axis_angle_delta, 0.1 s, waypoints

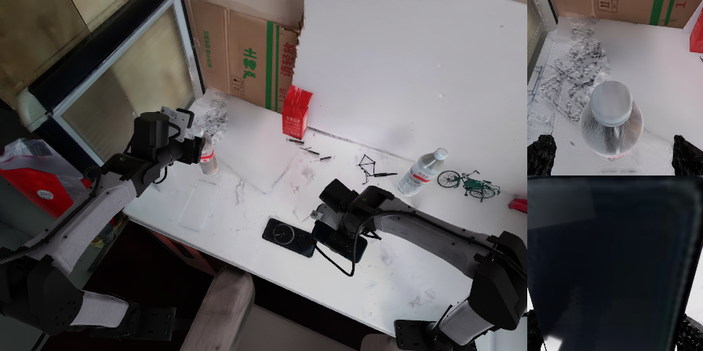R 238 -162 73, 0 0 -100, 86 -51 0, 80. L 451 273 239, 77 -21 -60, -27 -96 0, 74. Camera -1 56 871, 48 1 -88, 4 -100 1

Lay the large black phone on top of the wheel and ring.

right position: -0.1 3.0 0.0; rotation: -0.06 0.88 -0.47 0.6; gripper: 7.5
left position: 2.2 -0.5 -0.4; rotation: -0.32 -0.44 -0.84 1.3; gripper: 7.3
